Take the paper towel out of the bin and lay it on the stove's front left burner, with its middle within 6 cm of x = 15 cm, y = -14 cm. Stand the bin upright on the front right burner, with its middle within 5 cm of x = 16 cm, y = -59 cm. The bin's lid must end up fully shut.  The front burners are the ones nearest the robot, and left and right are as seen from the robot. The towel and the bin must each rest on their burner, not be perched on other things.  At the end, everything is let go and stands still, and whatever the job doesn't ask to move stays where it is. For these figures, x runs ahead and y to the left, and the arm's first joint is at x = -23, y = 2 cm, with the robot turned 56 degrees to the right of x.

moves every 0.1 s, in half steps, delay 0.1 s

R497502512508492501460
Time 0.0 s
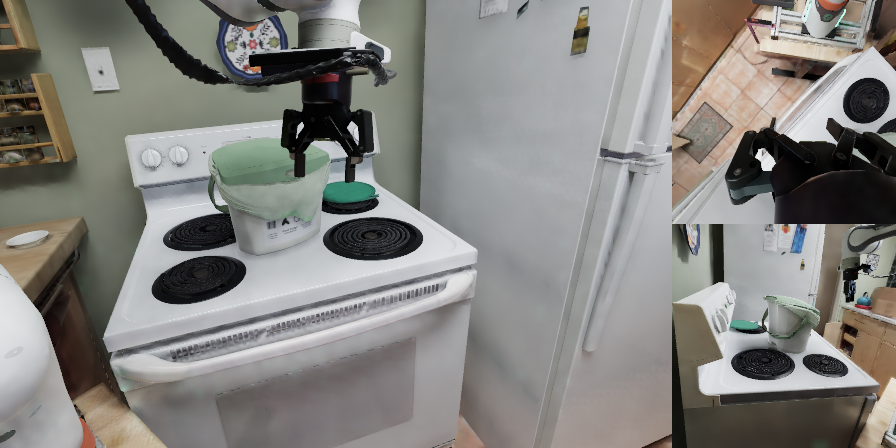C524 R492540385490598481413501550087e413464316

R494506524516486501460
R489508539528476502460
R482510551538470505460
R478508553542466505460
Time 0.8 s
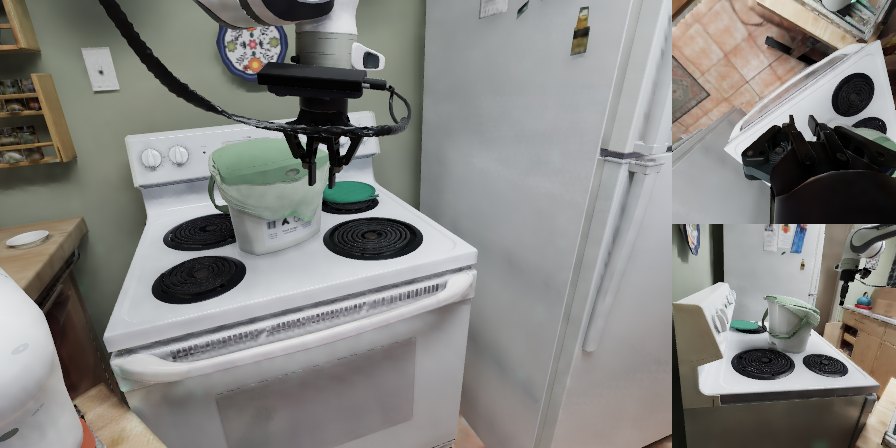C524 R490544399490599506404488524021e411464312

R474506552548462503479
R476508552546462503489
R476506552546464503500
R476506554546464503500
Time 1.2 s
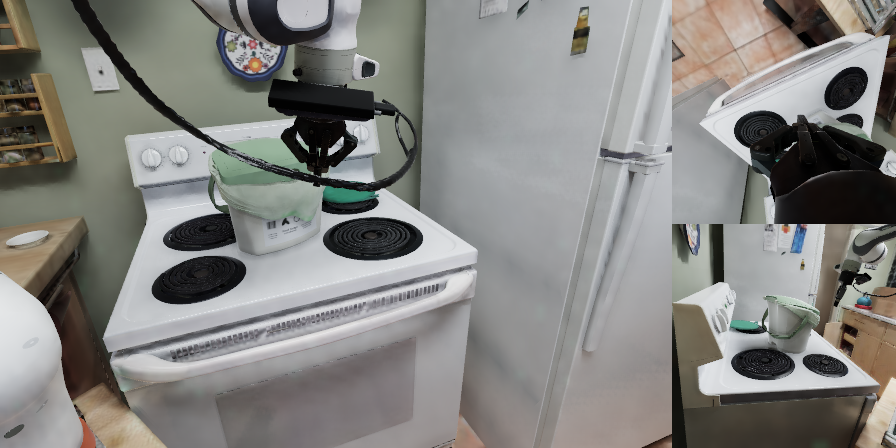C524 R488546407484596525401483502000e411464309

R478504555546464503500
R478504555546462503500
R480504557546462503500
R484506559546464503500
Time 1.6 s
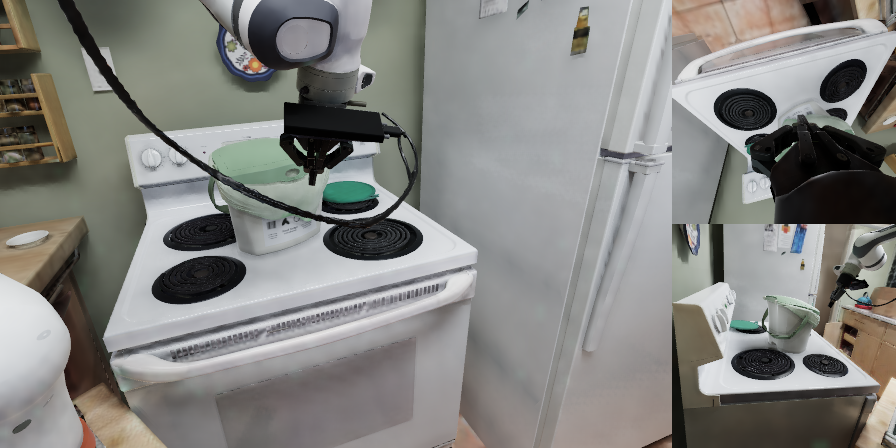C524 R484547415476588540403483480000e413464308

R488508559546464503500
R490512561546464501500
R492512562544464501500
R497508546532474500500
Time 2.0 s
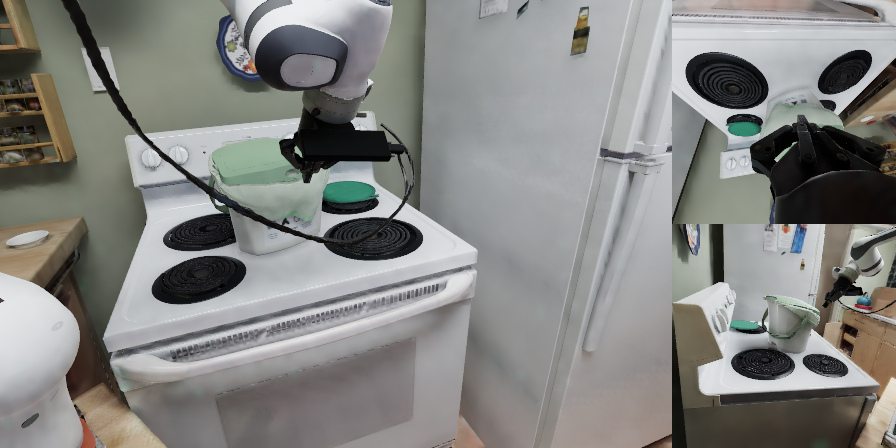C524 R481548423465577553409487460000e417464310

R499506542530478500500
R499498540528478500500
R499494540528478500500
R502492534522482502500
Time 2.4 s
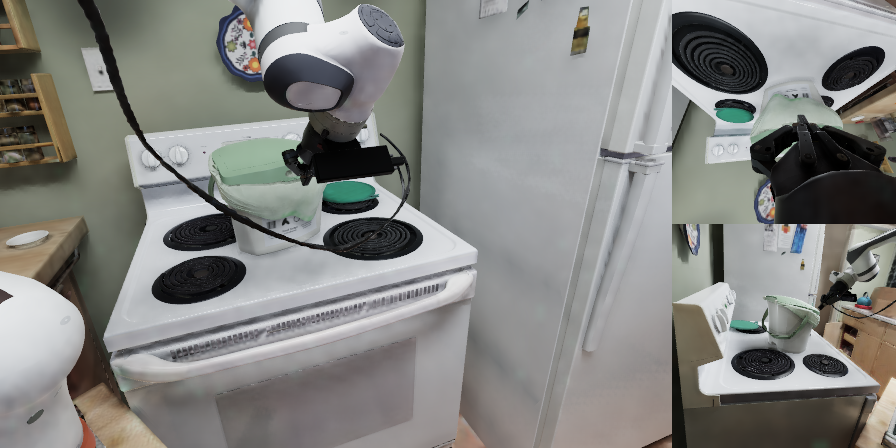C524 R480550427459570559414493449000e420464314

R502494532520484501500
R502492530518484501500
R502492530518484501500
R502494530518486501500
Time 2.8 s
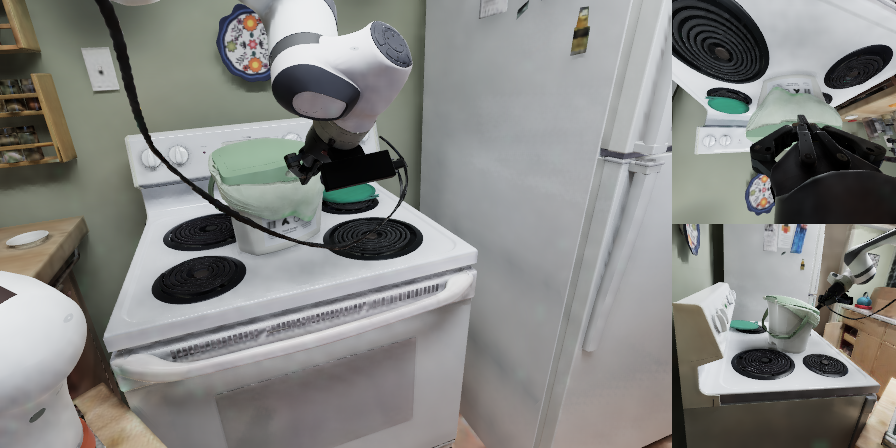C524 R479551430455565561418496443000e422464318

R504494528518486501500
R504494522514490501500
R507492517510494501500
R507490513506496500500
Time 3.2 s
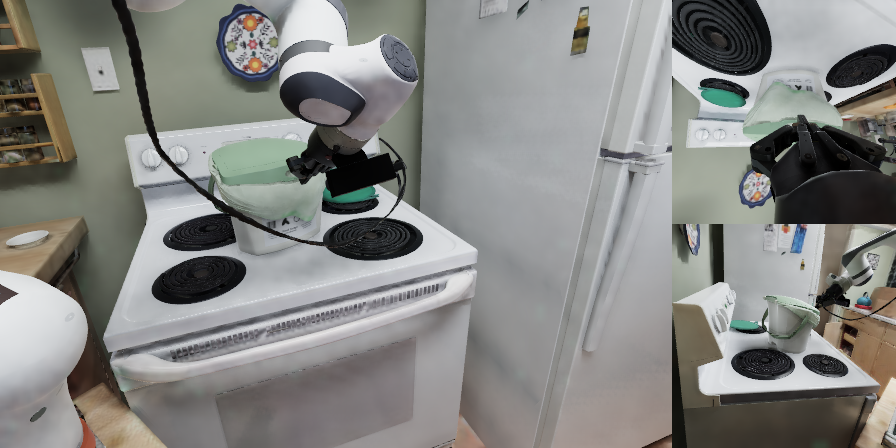C524 R478551433452562562421499439000e423465321

R505486510506498502500
R505486508506498502500
R505488508506498502500
R506492506
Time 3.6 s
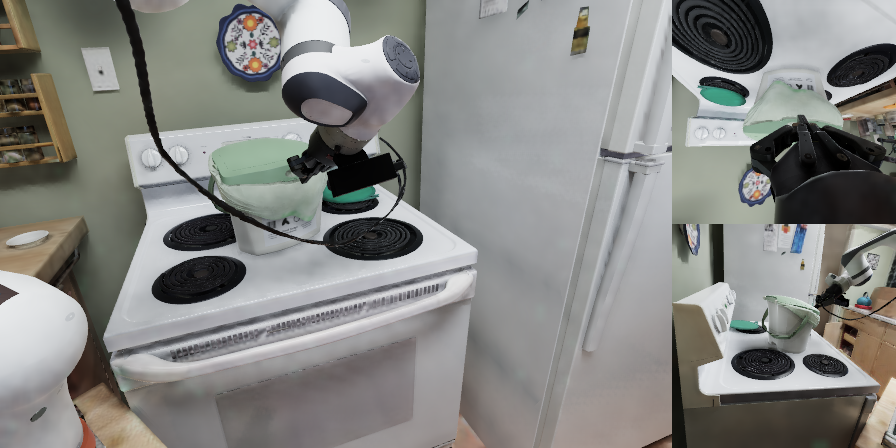C524 R479550433451561563421499439000e424465322

R504496506
R502500504
hold
hold
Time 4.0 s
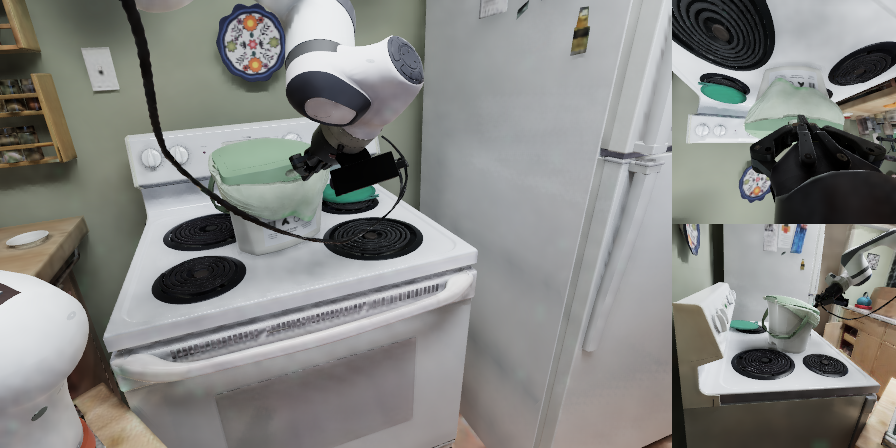C524 R479550434451560563421500438000e424465322

hold
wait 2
R491518509
R483538519
R476558530500498500500
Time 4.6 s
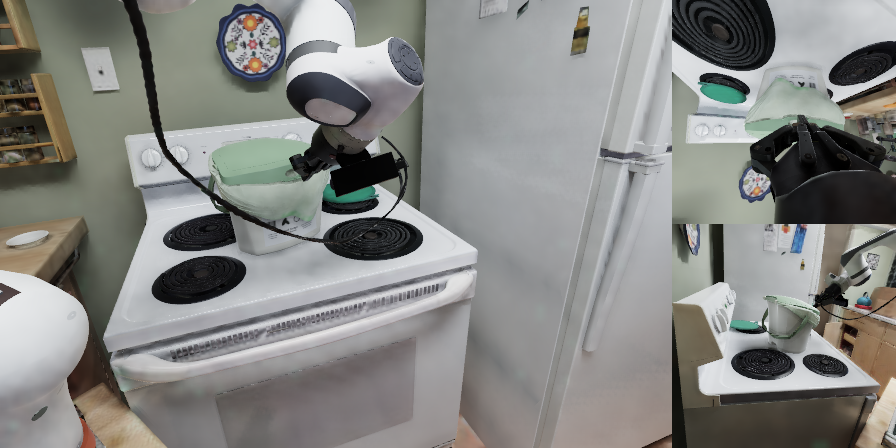C524 R479550435450559563421500438000e425465324

R471574536
R471572538
R471560538
R473542536
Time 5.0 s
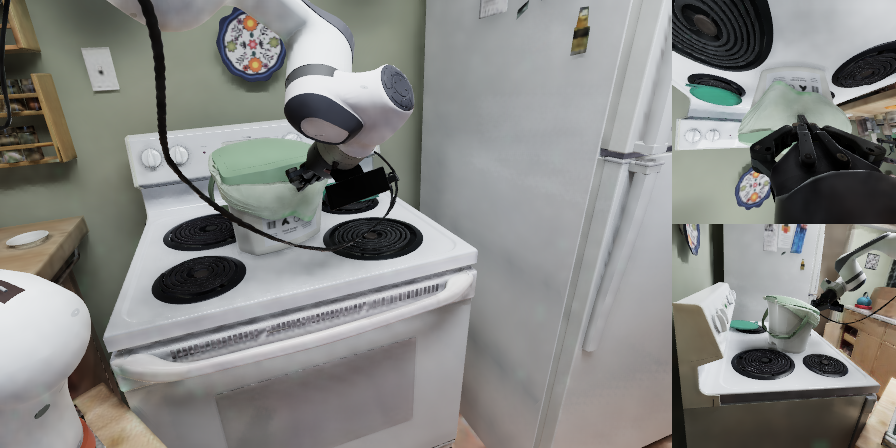C524 R474559440448559562423499437000e426466329

R474526532
R482516521
R491510509
R500492500
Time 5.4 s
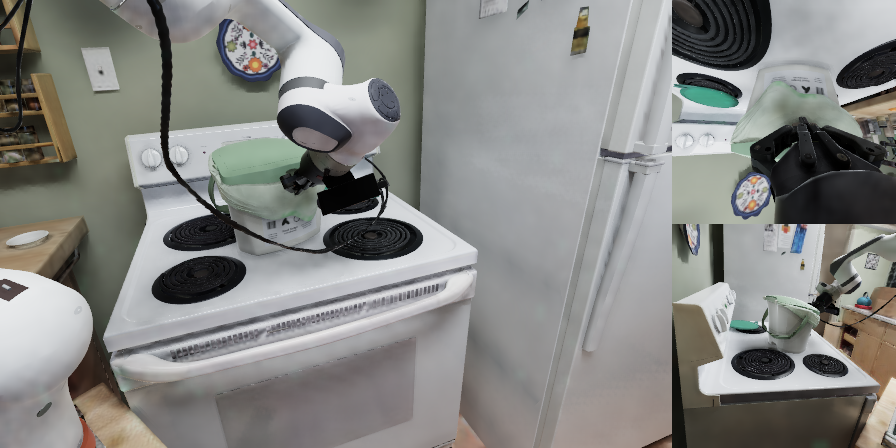C524 R471562445448559562423499436000e426467332

R504478496
R507458492
R507442490
R505430486
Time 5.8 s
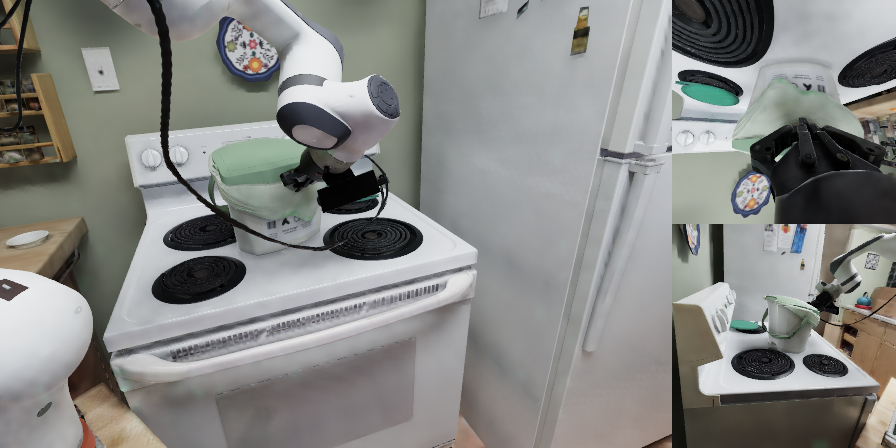C524 R472559445449558563423500437000e425467331

R503424482
R495408486
R489396489494500500500
R478376502492500497500
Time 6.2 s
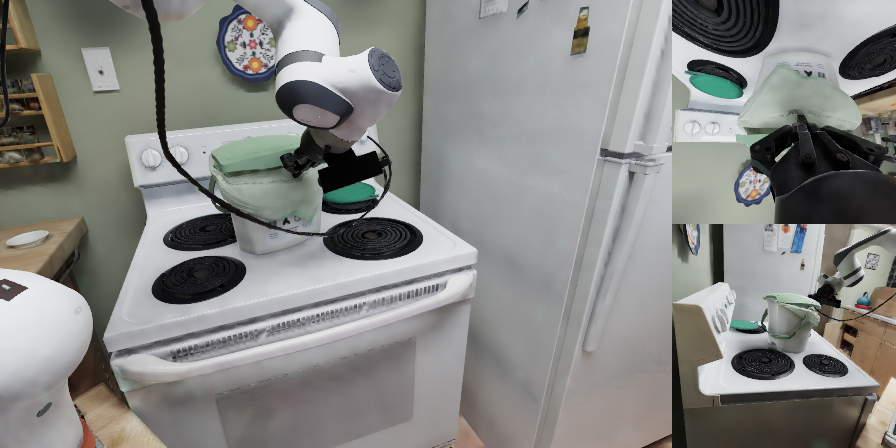C524 R473548445449558564422501437000e424466326

R469362516490502495500
R458354527485502491500
R453352535483502489500
R447360544479502486500
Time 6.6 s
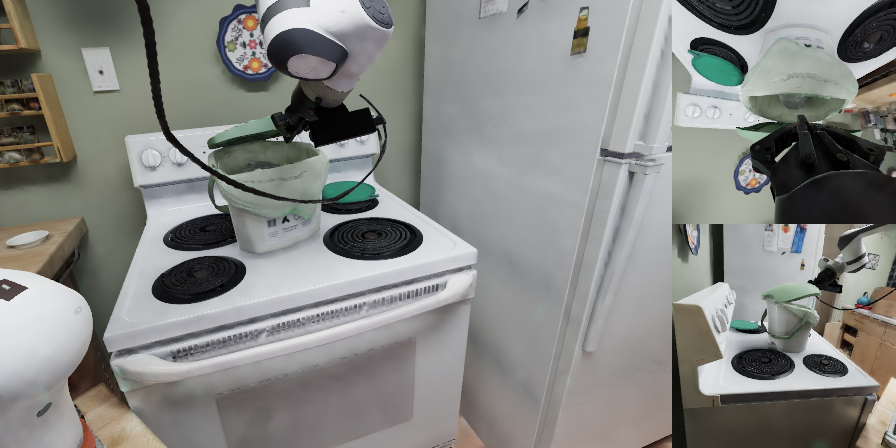C524 R469527449451562561423501437000e421465322

R444368554477502484500
R439384566473504482500
R436396576471504482500
R442420578473504482500
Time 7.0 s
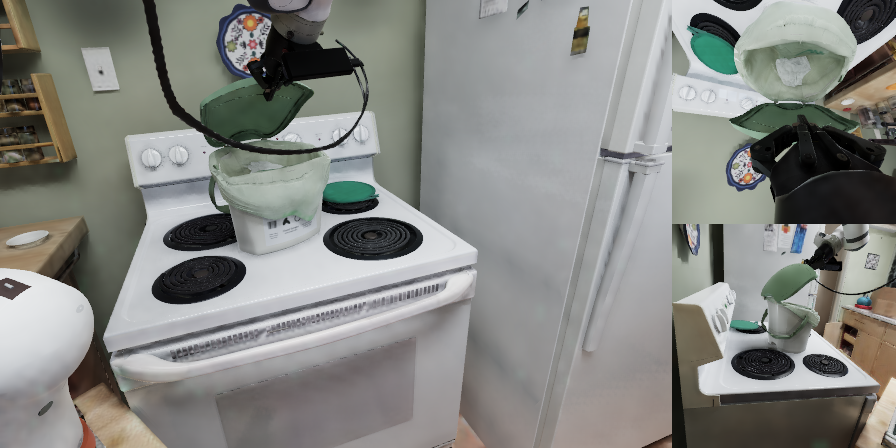C524 R458507458455570555423501436000e420465323

R452440581475506482500
R471462568479506484500
R475472564481506487500
R477472563483506487500
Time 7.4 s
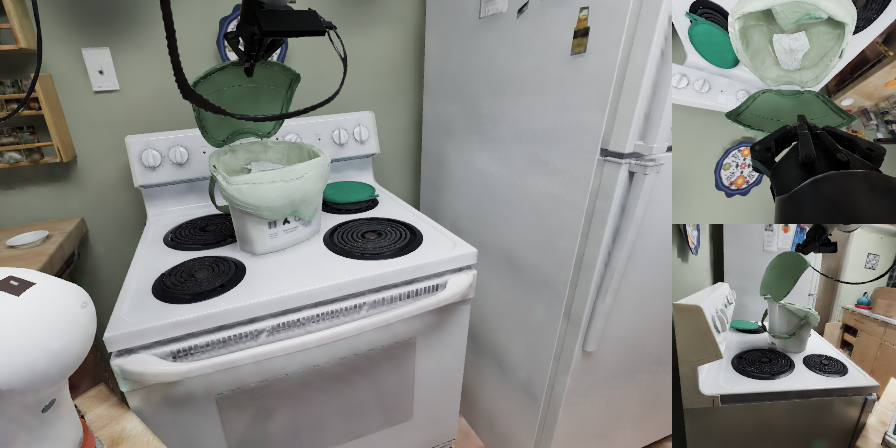C524 R449499468459577549424500435000e419466330

R502500528481506487500
R526526496481506485500
R536534478485506487500
R538554471485508487540
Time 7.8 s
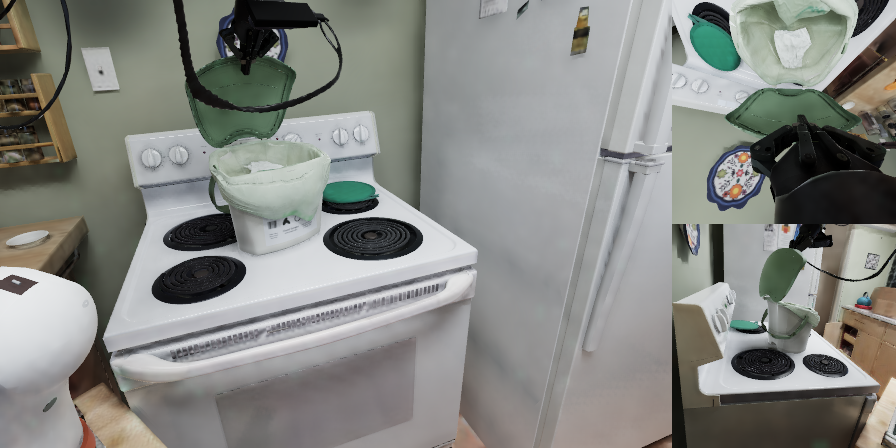C524 R449500471463582543424500435000e420467336

R536568467485508487540
R533588462485506487540
R526572468489506489540
R522576473491506487540
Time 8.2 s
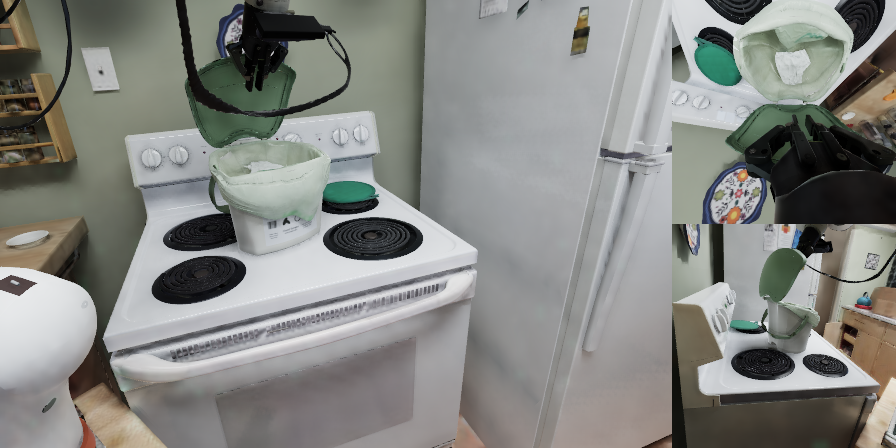C524 R453511467467587537423497436028e420467336

R522578475491504485540
R520582475491504483540
R514574479493502485540
R509564483495502486533
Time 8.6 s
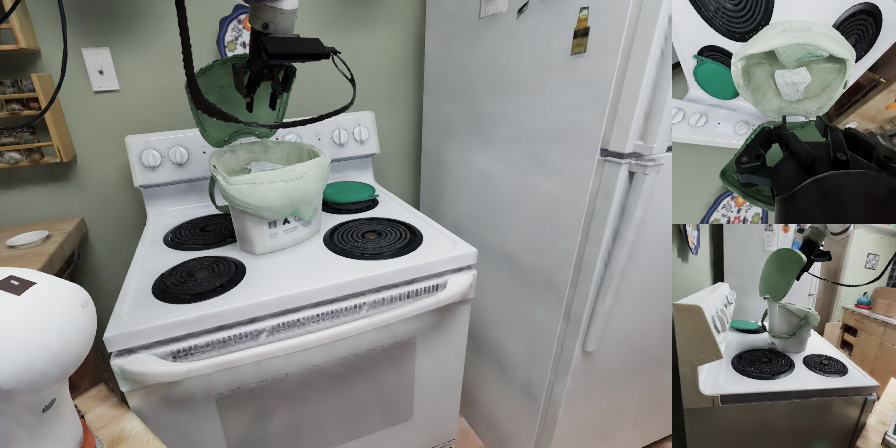C524 R455522465470590532422497437063e420467336

R507552484497500488524
R507544486497500488516
R509536487499502488507
R509530489499502488500
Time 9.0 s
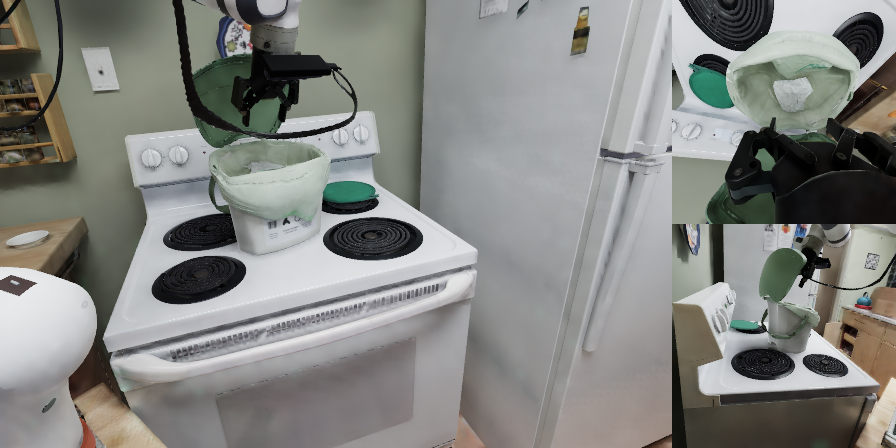C524 R456530463472592529423496437087e420467336

R507524490499502490500
R507522490499502490500
R507520492501502490500
R506520494501502490500
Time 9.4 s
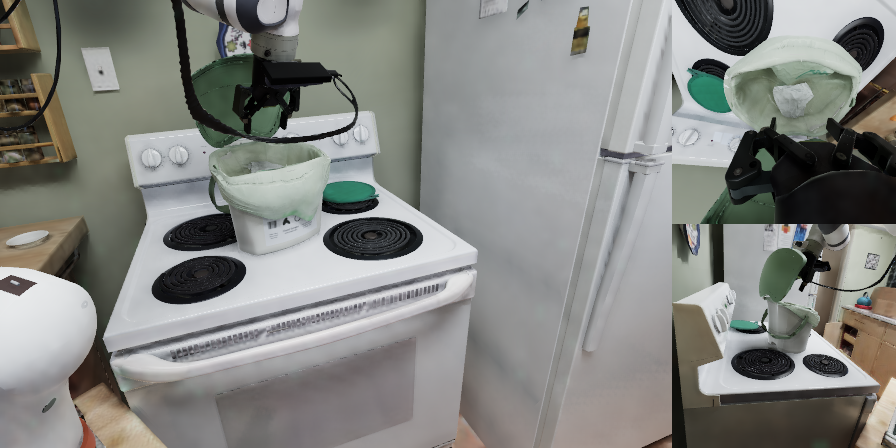C524 R456533462473592528422496437087e420467336

R506518494501500490500
R506512494501500490500
R506506496501500490500
R506504496503502490500
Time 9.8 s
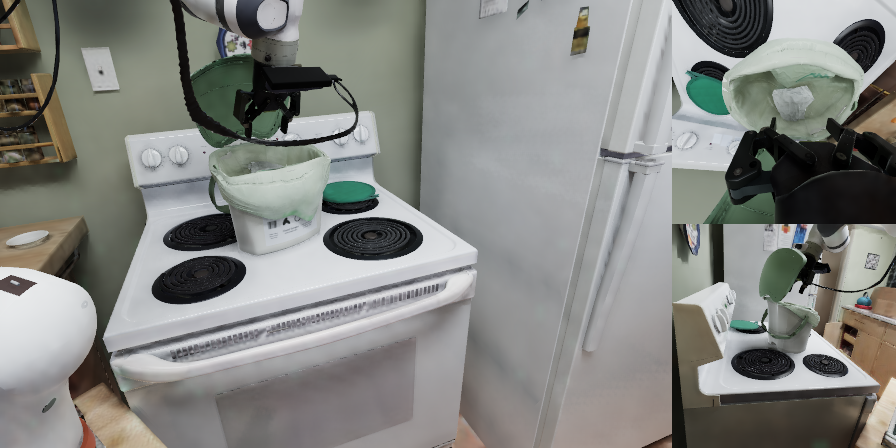C524 R456535462474593527423496437087e420467336

R506502498503502490500
R506502498503502492500
R502500494500502494500
R501498492
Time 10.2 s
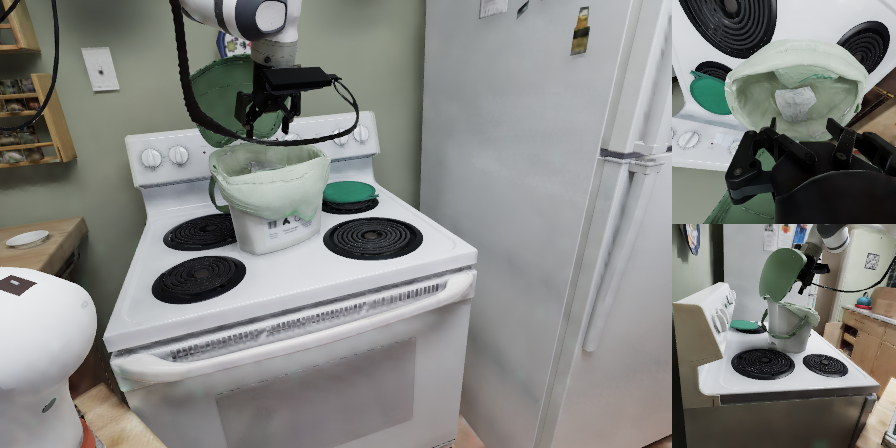C524 R457536463476593528423499436087e420467336

R501496492
R500496494
R500496496
hold
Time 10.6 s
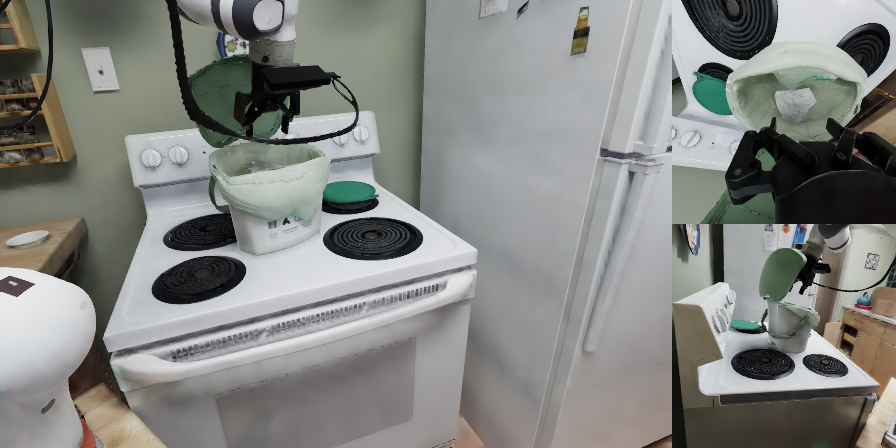C524 R457535462478593528422500437087e419467335

hold
hold
hold
hold
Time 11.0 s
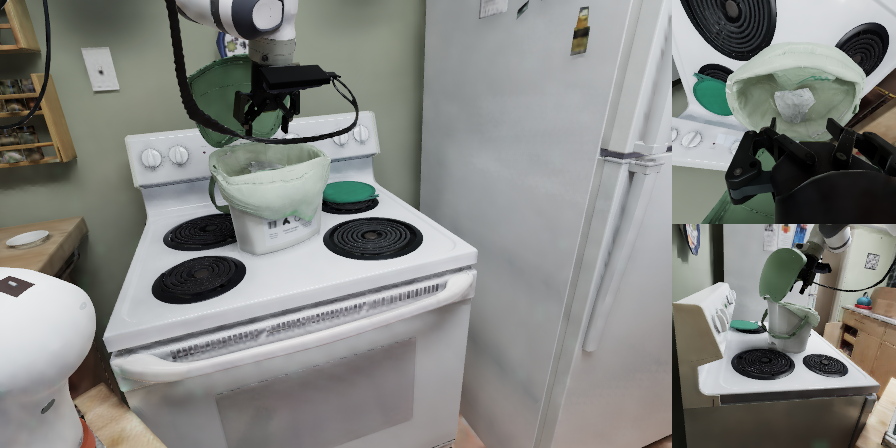C524 R457535461478593528422500438087e419466334

hold
R493524510502502502500
R487548515502504504500
R480570523504506506500
R474584530505506508500
R472582532505506510500
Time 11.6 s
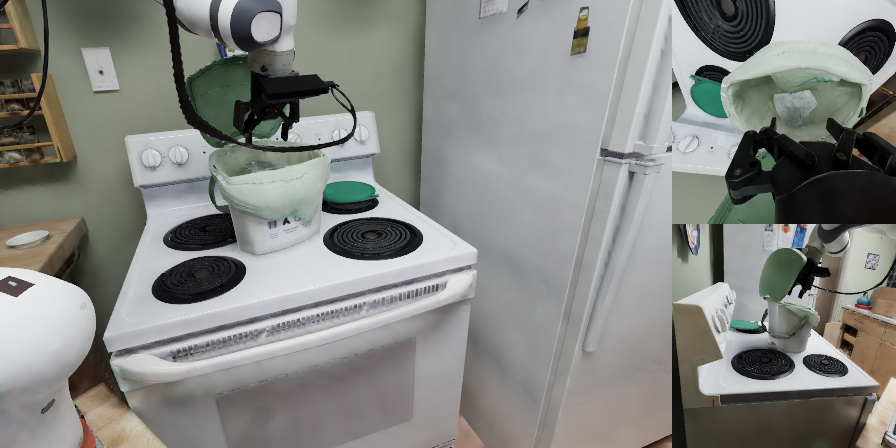C524 R455543463478593529420500439087e419467335

R474576532505504508500
R478562530503502508500
R480552529504500506500
R480546529504500504500
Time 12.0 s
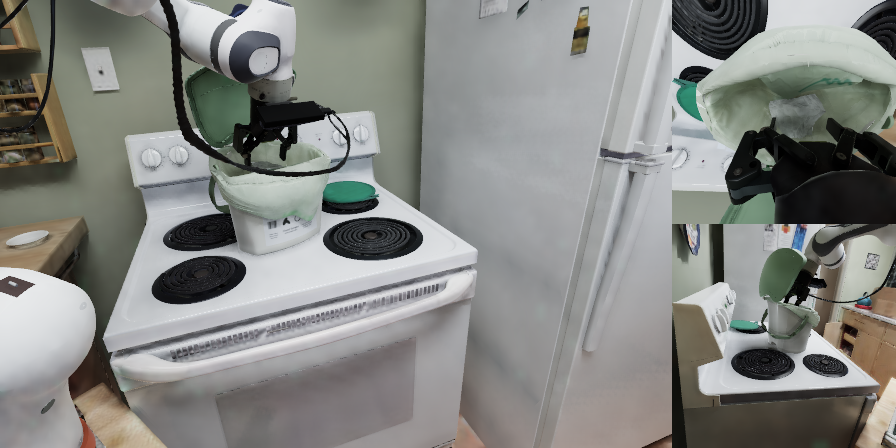C524 R453553466477593529419498442087e419468339

R480544529506498504500
R480544529506498504500
R482544527506498504500
R488530523504498504500
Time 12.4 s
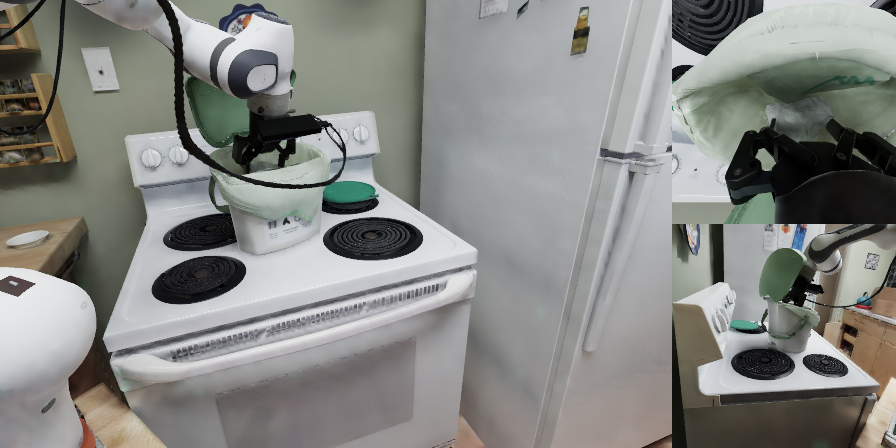C524 R451560468477592530418498442087e419469341

R491518517504496504500
R493508516504496504469
R495502514506496502469
R495500514506496502471
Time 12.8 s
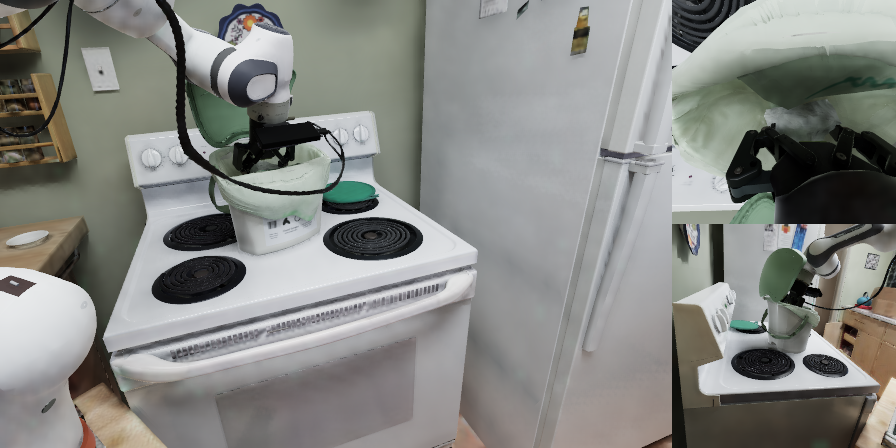C524 R450562469477593530418498443075e420469343

R493500514506496502480
R495502510504496502488
R498504506
R508476495
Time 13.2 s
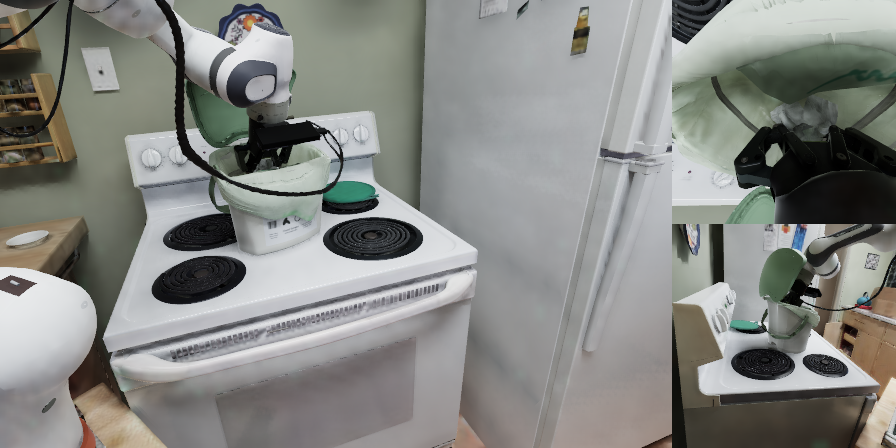C524 R449562470475592532419498441055e419469343

R517448485
R526410472
R529380456
R532356444494500498500
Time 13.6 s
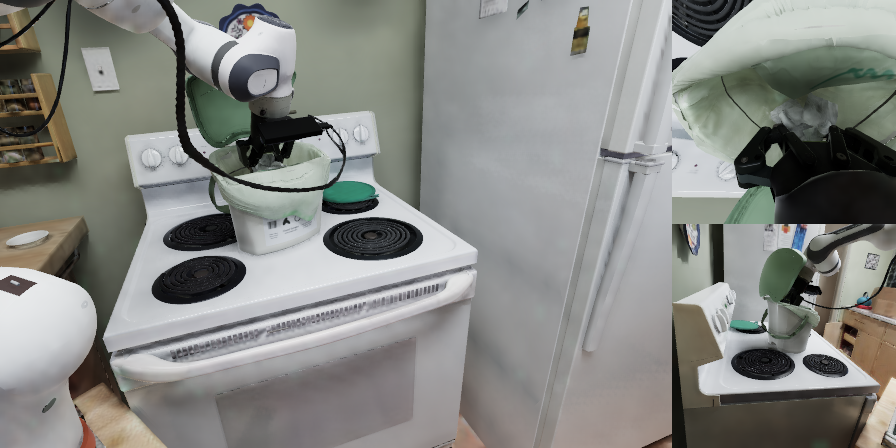C524 R452554470474591533419499441055e419468341

R535344434490500495500
R531350434486502493500
R529362438486504493500
R523408454486506493500
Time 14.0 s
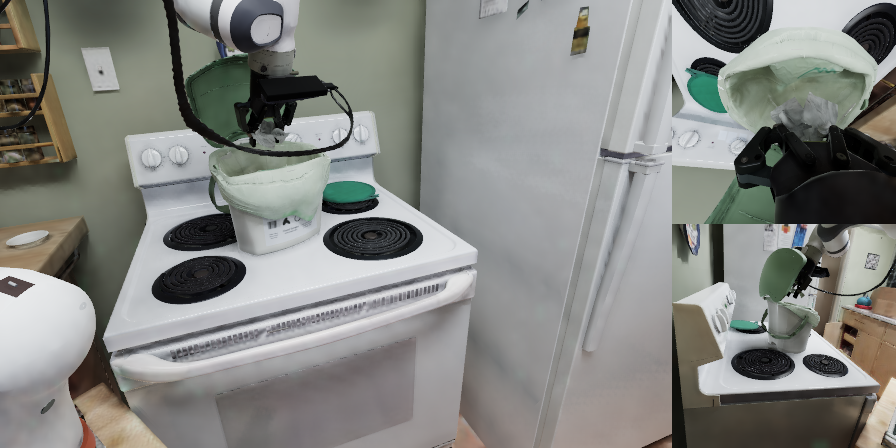C524 R455533463475592531421499439055e419466334

R518450467488506495500
R516482477490506495500
R513498481490506495500
R513498483490506495500
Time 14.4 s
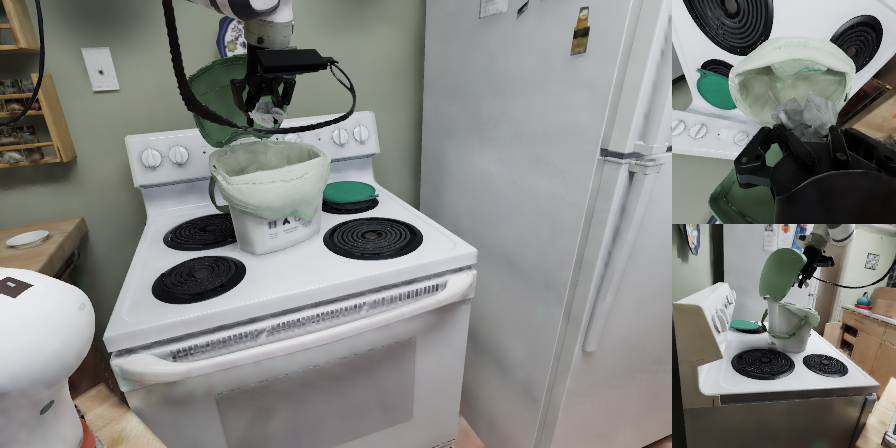C524 R456527461476592531421499439055e419466332

R513498483490506497500
R511496487492504497500
R509494493
R504494496
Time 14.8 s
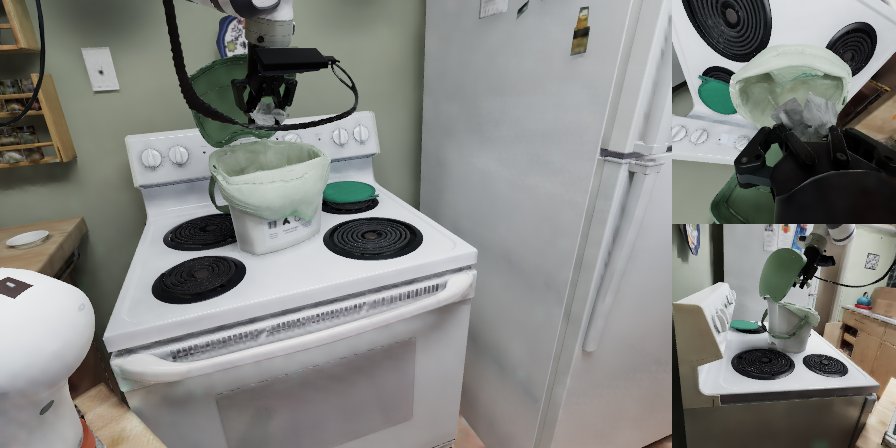C524 R457527459478593528419498441055e419466332

hold
hold
R498502504
R498502502
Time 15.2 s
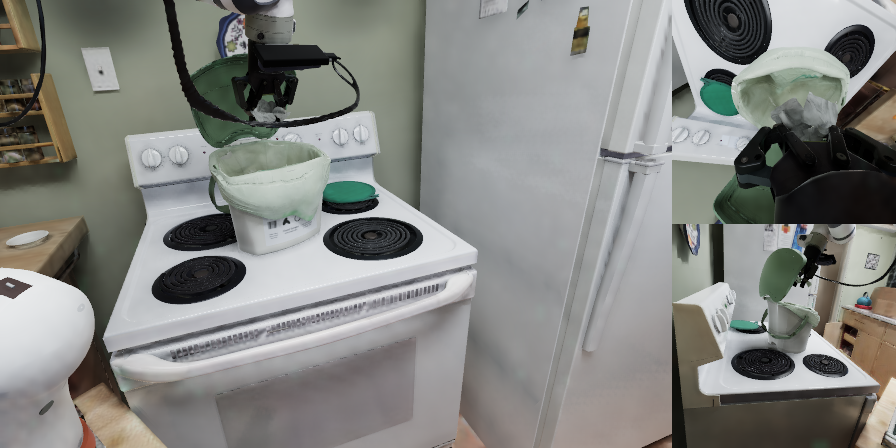C524 R457526458478594527419498441055e419466332

hold
hold
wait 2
R479498482500510500500
R459498461498520500500
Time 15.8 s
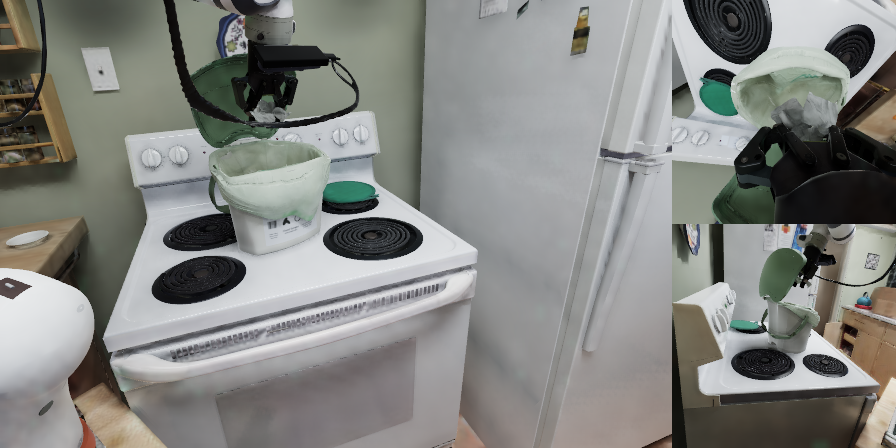C524 R457526459478594527419498442055e418466331

R438496441496530498500
R425494424496534498500
R422494416498536496500
R420496410500536496500
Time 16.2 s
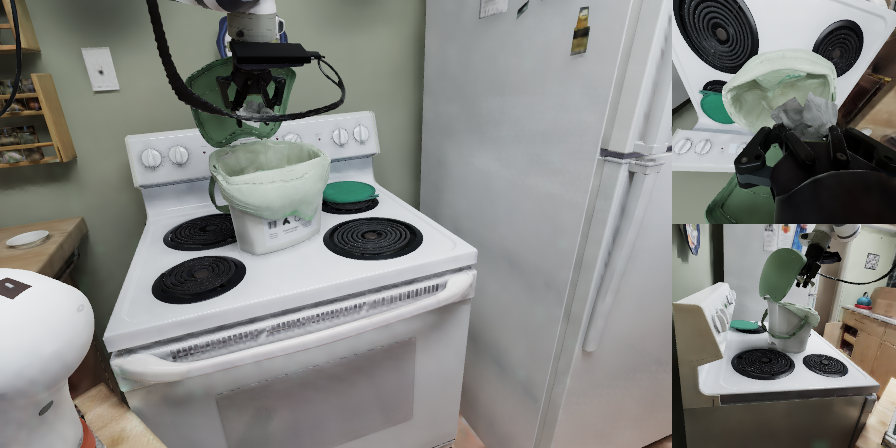C524 R449525453483595525411496455055e415464324

R422500408500536496500
R426504411500536498500
R428506411500538498500
R430508413500538496500
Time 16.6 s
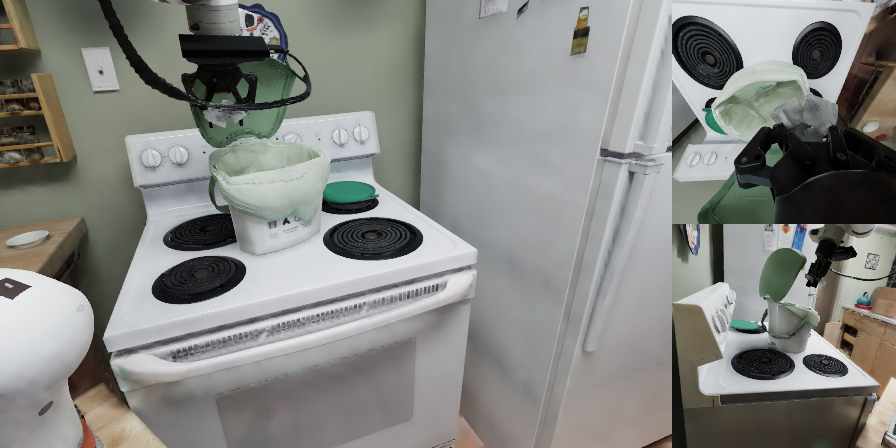C524 R438524442488596525404495471055e410464311

R434510415500536496500
R434520417500538496500
R436530415500540496500
R447532426500536496500
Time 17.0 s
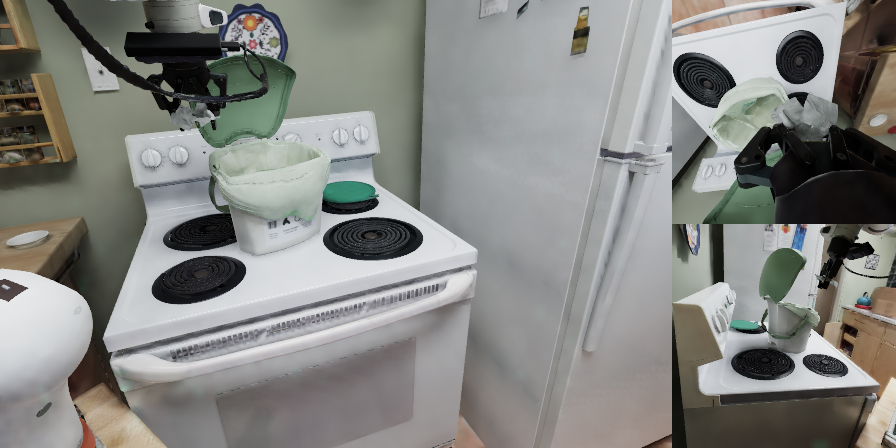C524 R427524432494597523401496489055e404465300

R455550433498538496500
R462566439498540496500
R472568450500534496500
R483582461500532494500
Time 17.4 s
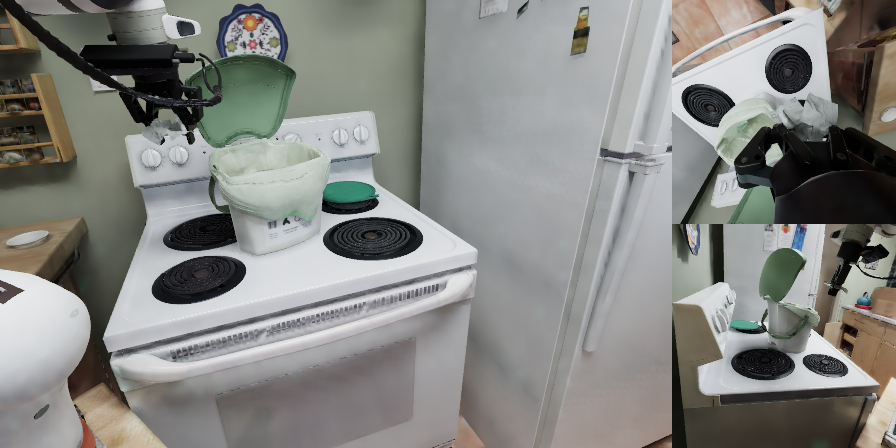C524 R419531425499598520400497508055e400467293

R490592469500530494500
R496600474500532496500
R501606480500530496500
R505608486500528496500
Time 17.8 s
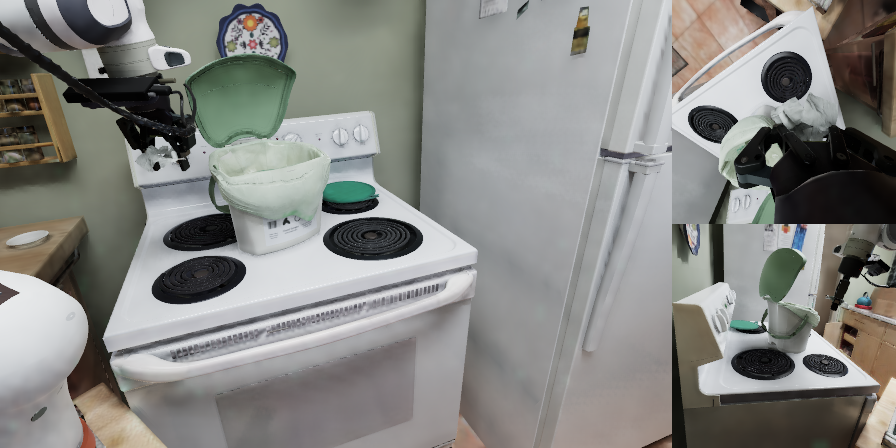C524 R417544422503598518403499523055e396468292

R507608490502526496500
R506582494502518498500
R506582494502518498500
R508586497500518498500
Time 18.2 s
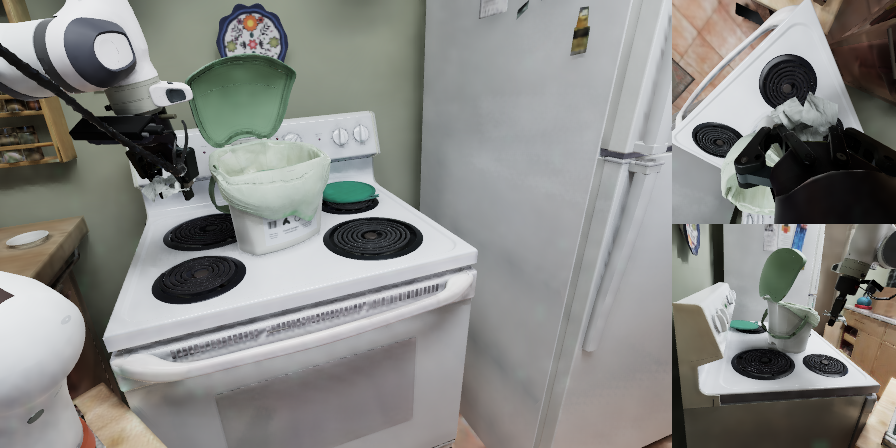C524 R417556421506598516406501533055e395467295

R506598496500522498500
R506578496500516498500
R506582496500518498500
R508582499500518498500
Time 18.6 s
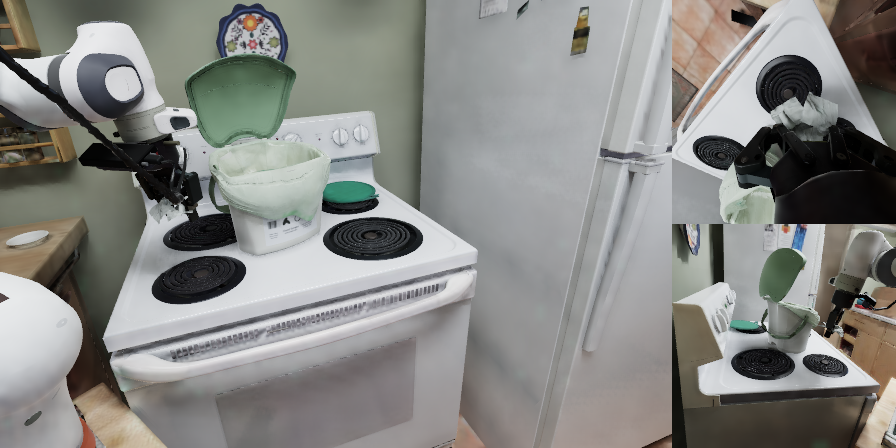C524 R418568421508599514409501541055e395466300

R508586499500520496500
R506574496500516498500
R504568496500512498500
R504558496502508498500
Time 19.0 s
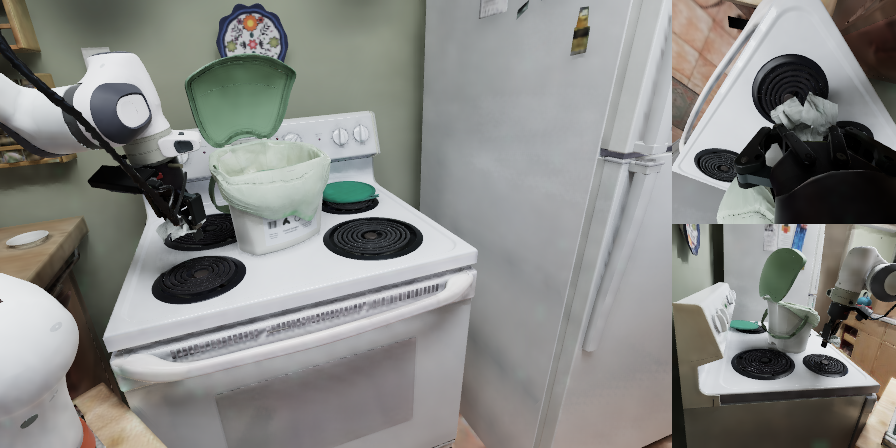C524 R418578421510599512413503549055e396465306

R506550494502506498500
R507544492
R507538492
R505532492
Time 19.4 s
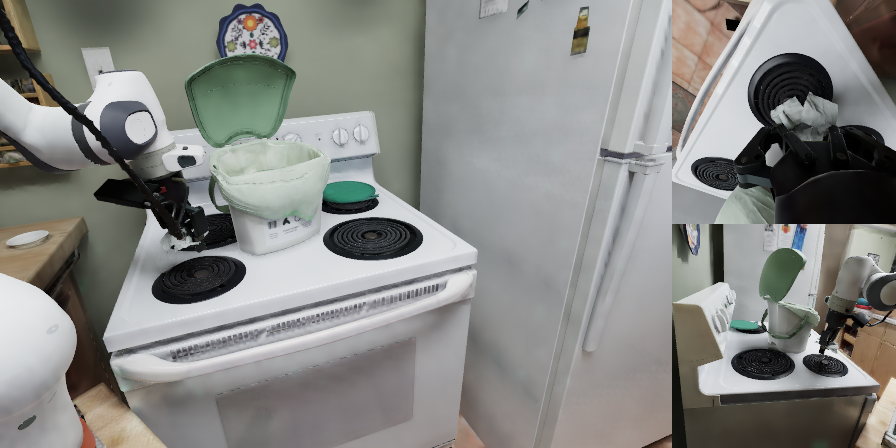C524 R418584422510599511414503551055e397465311

R505530492
R505528492
R505528490
R505526490
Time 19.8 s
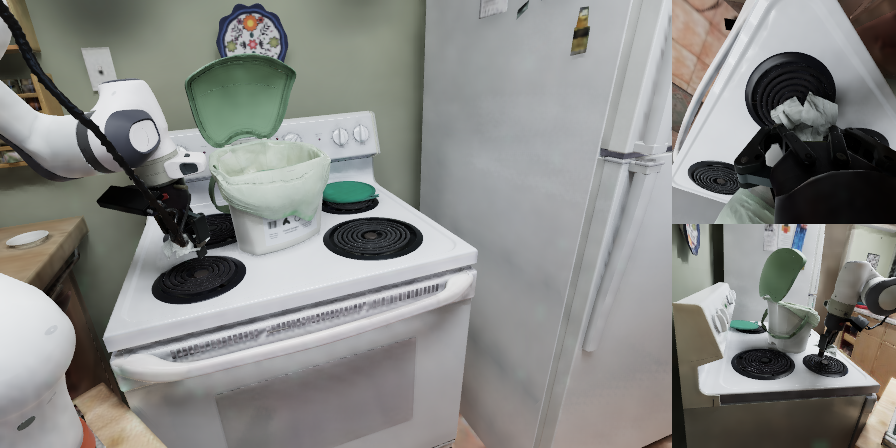C524 R418587422510599511414503551055e398464313

R505520490
R505514490
R505508490504500498532
R507506490504500498532
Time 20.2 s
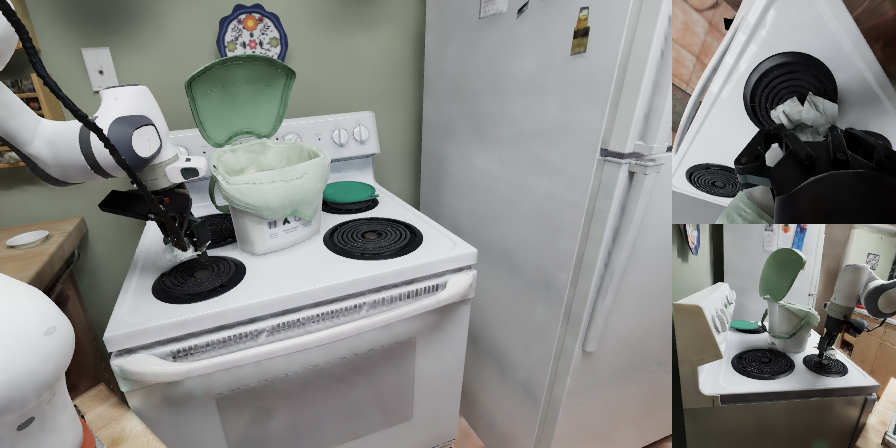C524 R418589422510599511414503551057e399464314

R505504490502500498529
R505502492502500498521
R504498494502500498513
R502494496
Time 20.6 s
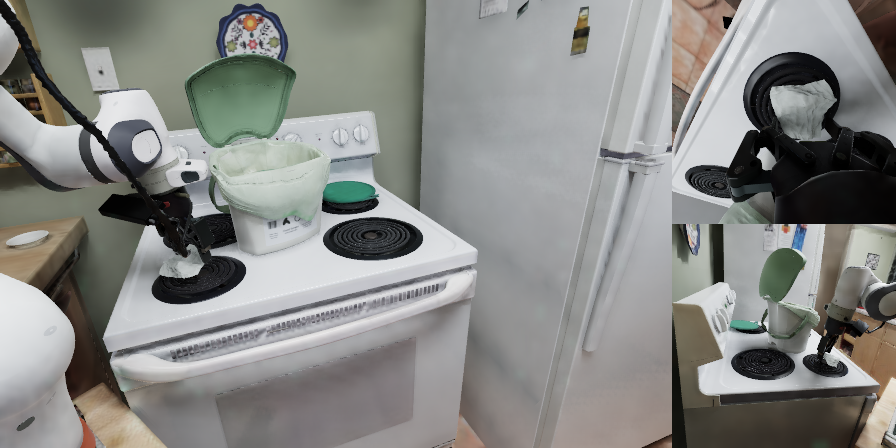C524 R418590421510599512414502551087e398464314

R502494496
R502494498
hold
hold
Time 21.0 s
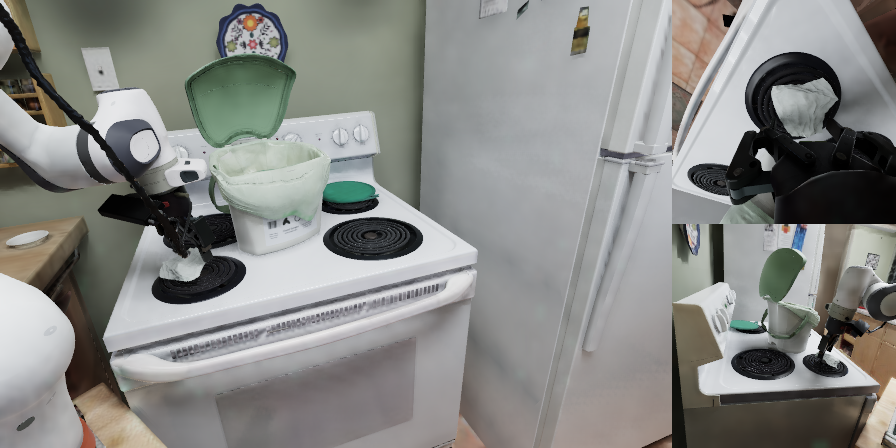C524 R419589421511599513414503551087e398465313

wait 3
R498470500
R498438500
R500394496498504502500
R498358494498508506500
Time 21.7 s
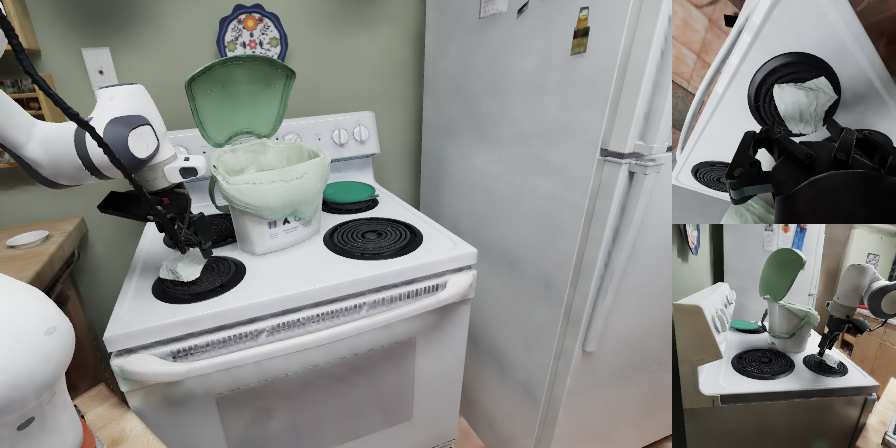C524 R420584421512598513415504552087e396465309

R497336492497510510500
R493330489497512512500
R493330487497512514500
R493336489497510516500
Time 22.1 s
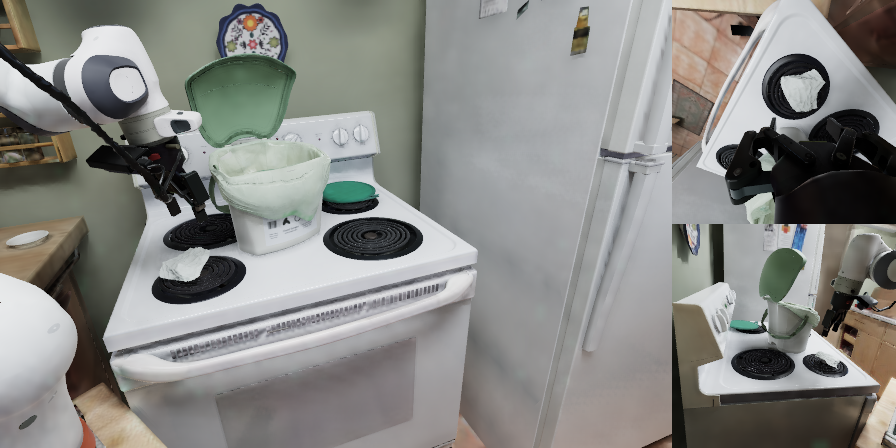C524 R422561419512599511419504558087e393467299

R508344499497512518500
R523350510497514520500
R542384527495514520474
R557414540495514520474
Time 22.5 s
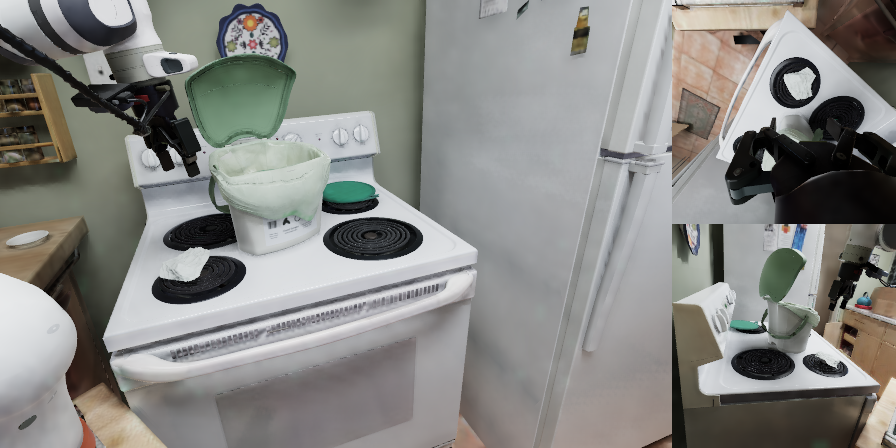C524 R426538418509599511423500564085e392468295

R565442551493512518476
R547470547493508516486
R552486554493506516495
R560494556493504514500
